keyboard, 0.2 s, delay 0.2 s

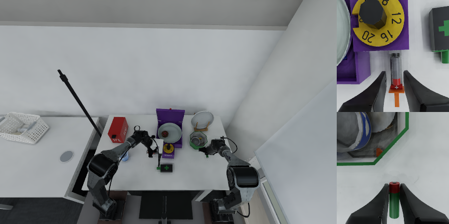R 285 882 410, 0 97 24, 100 1 -4, 14. L -68 856 413, 31 95 8, -5 10 -99, 23. Camera 934, 1 75 66, 100 -2 0

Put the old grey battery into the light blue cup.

R> x7 L> d3 f8
